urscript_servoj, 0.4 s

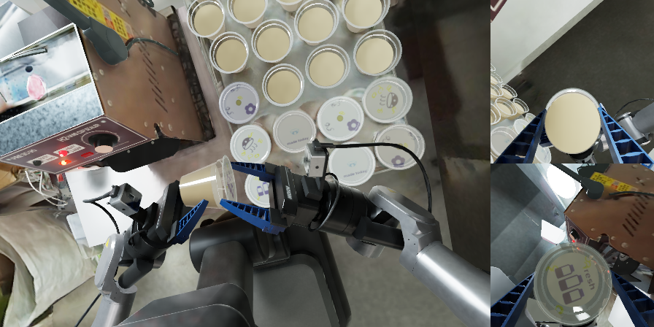R joints 20 -61 37 -101 -11 -70 -13, 202 -149 280, 54 77 34, 53 0 -85, 96. L joints 16 13 -35 -104 -48 -49 -10, 208 -105 284, 37 -86 36, -67 2 74, 69. Camera 227 -278 719, 0 21 -98, -30 -93 -20
servoj([0.3495, -1.0600, 0.6475, -1.7615, -0.1972, -1.2233, -0.2200]) # right
rq_move(12) # right
servoj([0.2777, 0.2318, -0.6131, -1.8161, -0.8344, -0.8622, -0.1805]) # left
rq_move(81) # left

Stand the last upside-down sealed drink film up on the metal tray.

servoj([0.3512, -1.0609, 0.6463, -1.7634, -0.1972, -1.2210, -0.2206]) # right
rq_move(114) # right
servoj([0.2722, 0.2299, -0.6111, -1.8089, -0.8298, -0.8740, -0.1846]) # left
rq_move(0) # left
